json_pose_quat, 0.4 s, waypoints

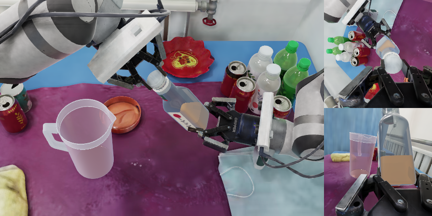R 473 -128 154, 27 96 -1, 95 -26 18, 60. L 469 -26 310, 2 -56 -83, -46 73 -50, 39. Camera 4 -3 849, 58 -5 -81, -3 -100 4
{"right": {"position": [0.473, -0.128, 0.154], "rotation": [0.373, -0.523, -0.479, -0.599], "gripper": 0.060}, "left": {"position": [0.469, -0.026, 0.310], "rotation": [0.062, 0.230, -0.928, 0.286], "gripper": 0.039}}

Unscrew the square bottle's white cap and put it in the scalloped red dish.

{"right": {"rotation": [0.373, -0.522, -0.481, -0.598], "gripper": 0.020}, "left": {"position": [0.469, -0.022, 0.315], "rotation": [0.054, 0.234, -0.929, 0.281], "gripper": 0.000}}
